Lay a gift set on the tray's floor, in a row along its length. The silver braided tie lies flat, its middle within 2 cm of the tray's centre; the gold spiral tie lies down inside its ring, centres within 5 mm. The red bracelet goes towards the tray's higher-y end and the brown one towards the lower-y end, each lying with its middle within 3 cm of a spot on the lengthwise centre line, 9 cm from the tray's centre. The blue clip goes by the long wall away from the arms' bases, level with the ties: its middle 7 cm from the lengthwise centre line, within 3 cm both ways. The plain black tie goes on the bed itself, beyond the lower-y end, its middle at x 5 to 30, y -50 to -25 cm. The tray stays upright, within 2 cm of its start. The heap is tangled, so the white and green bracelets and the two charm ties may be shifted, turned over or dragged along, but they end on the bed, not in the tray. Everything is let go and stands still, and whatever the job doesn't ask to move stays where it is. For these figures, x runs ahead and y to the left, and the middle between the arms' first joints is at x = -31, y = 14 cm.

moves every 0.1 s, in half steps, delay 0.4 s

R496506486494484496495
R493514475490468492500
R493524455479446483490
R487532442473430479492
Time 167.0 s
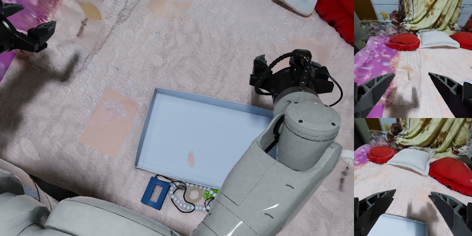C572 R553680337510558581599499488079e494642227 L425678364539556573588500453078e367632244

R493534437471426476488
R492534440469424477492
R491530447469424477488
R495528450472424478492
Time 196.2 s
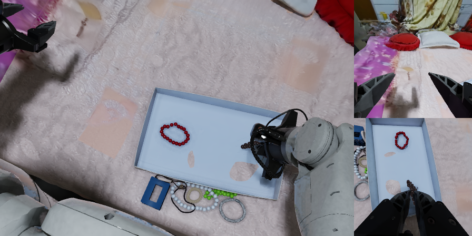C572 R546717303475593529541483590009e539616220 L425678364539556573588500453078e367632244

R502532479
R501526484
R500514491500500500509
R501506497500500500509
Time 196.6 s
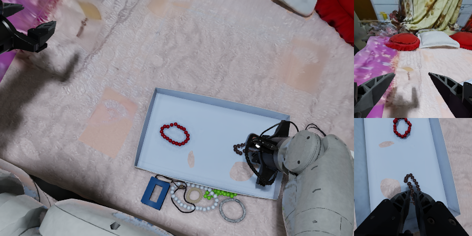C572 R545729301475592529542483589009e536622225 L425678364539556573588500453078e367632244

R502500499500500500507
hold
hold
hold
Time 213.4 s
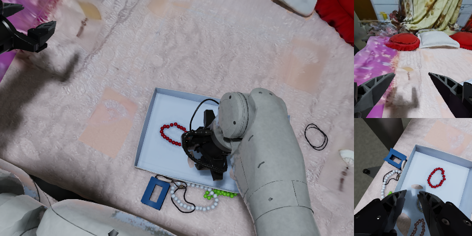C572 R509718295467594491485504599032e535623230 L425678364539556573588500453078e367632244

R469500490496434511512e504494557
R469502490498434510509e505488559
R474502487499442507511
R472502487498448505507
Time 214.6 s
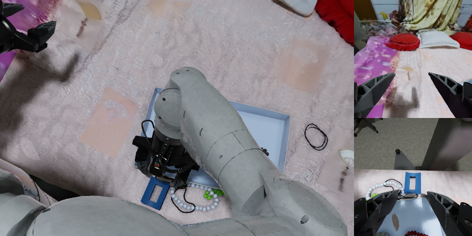C572 R489721283481588457408499539063e533625250 L425678364539556573588500453078e367632244

R494514487
R492530477
R488536468
R486536469e495504504
R487528477e498498510
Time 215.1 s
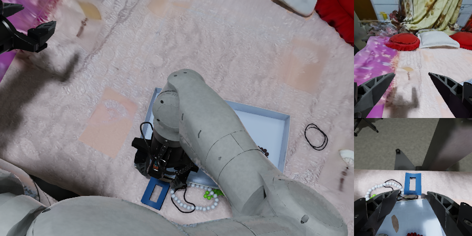C572 R488722283481588457408499539063e532625250 L425678364539556573588500453078e367632244

R499520487
R498514496
R498512495
R498508495500500500477
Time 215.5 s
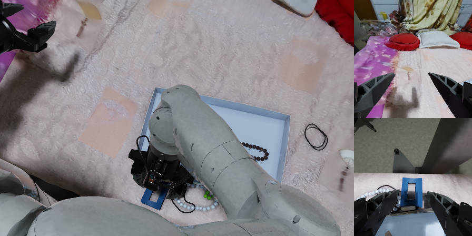C572 R486728278480588457408499540063e531626249 L425678364539556573588500453078e367632244

R498504496500498500477
R497500497500500500487
R497500499500500500494
R497500499500500500494
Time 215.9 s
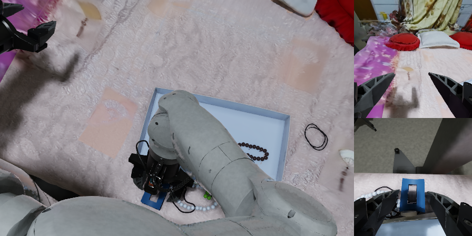C572 R486732276481588457408500539059e531626250 L425678364539556573588500453078e367632244

R497500499500500500494
R497484497500500500504
R498466496
R501450497
R504442498
R503452501e529470502
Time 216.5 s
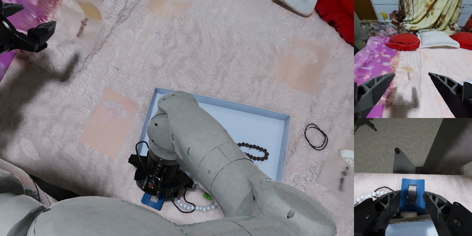C572 R485731276482588457408500539047e531626250 L425678364539556573588500453078e367632244

R503466501e523474507
R505482502
R505494502
R504498500
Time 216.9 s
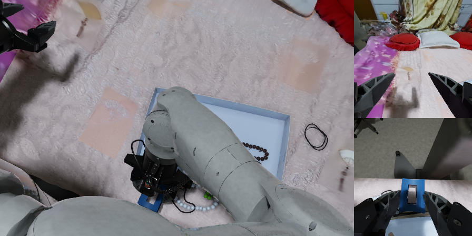C572 R484722274481588456408500539047e535623248 L425678364539556573588500453078e367632244

R505498502
R503498503
hold
hold
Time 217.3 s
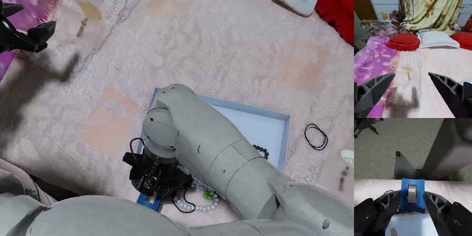C572 R485719274481588457408500539047e537620248 L425678364539556573588500453078e367632244

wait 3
R509498509500514500500
R515498519500528500500
R530498532500546500500
R536496541499560498500
R550498552501566497500
R553498557502566499500
R564502568502566499500
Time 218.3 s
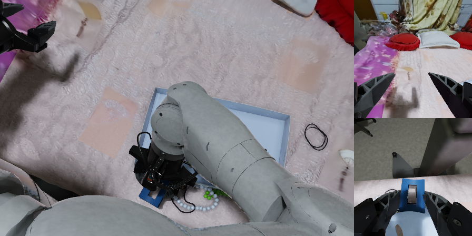C572 R486718278475588460414499551047e539619247 L425678364539556573588500453078e367632244

R568504577504566500500
R572506579504566500500
R570508576504566500500
R568508577504566500500
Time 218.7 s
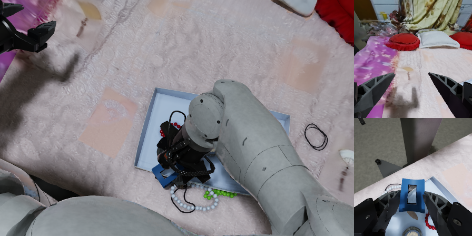C572 R494717287461588474442499581047e542616243 L425678364539556573588500453078e367632244

R567506575504566500500
R557510566504562500500
R542514553503554501500
R529534539501530502500e473532517
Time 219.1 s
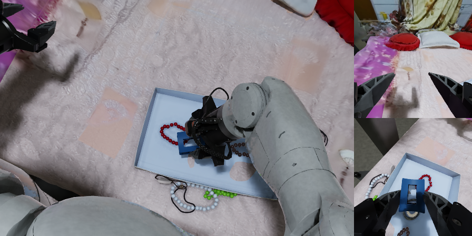C572 R507718304453588498486495599047e543615241 L425678364539556573588500453078e367632244

R525548535500508500500e464538541
R513548525
R508536518
R503528507
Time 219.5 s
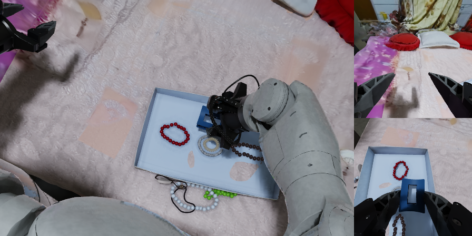C572 R520720319458588522532492594047e541617241 L425678364539556573588500453078e367632244

R499524503
R498514501500500500514
R498506501500500500511
R498502501500500500507
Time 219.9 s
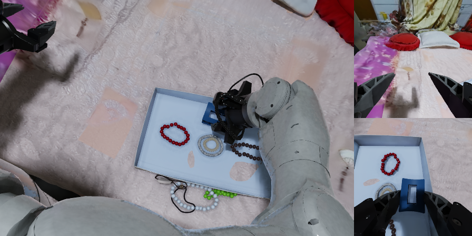C572 R523728323458588522534492594047e536622248 L425678364539556573588500453078e367632244

hold
hold
hold
hold
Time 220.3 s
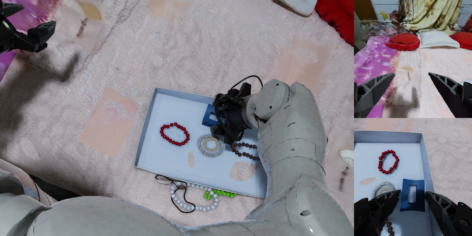C572 R523730323458588522534493594057e534623249 L425678364539556573588500453078e367632244

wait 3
R509482496
R517464490
R530444484
R532438479
R535426475
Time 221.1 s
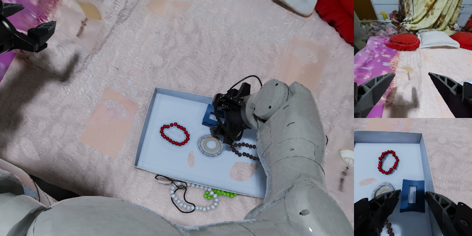C572 R523730323458588522534493594057e534623250 L425678364539556573588500453078e367632244

R534420469
R526430466
R517444466
R506462471
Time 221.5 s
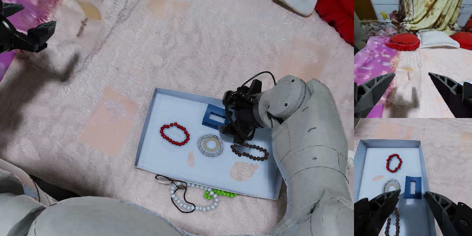C572 R528719320458588522534493594057e541617242 L425678364539556573588500453078e367632244

R505474478
R500488487
R502496495
hold
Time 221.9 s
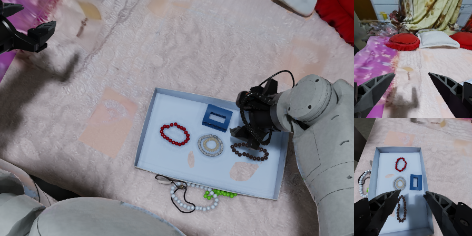C572 R532706315458588523534492594057e547609234 L425678364539556573588500453078e367632244

hold
hold
hold
hold
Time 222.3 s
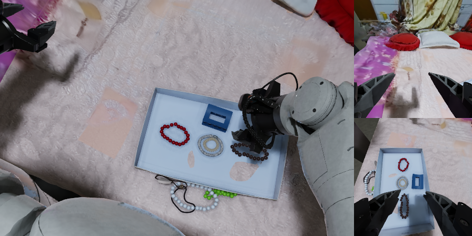C572 R533704313458588522534492594057e548606231 L425678364539556573588500453078e367632244

hold
hold
hold
hold
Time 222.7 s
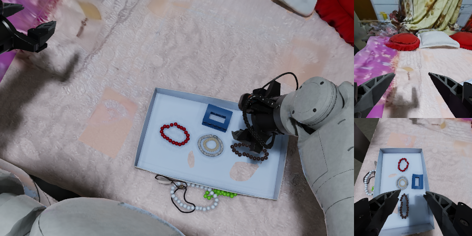C572 R533704313458588522534492594057e548606231 L425678364539556573588500453078e367632244

hold
hold
hold
hold
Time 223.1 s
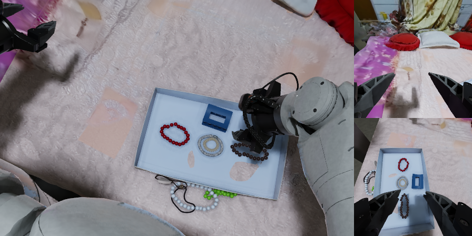C572 R533704313458588522534492594057e548606231 L425678364539556573588500453078e367632244

done
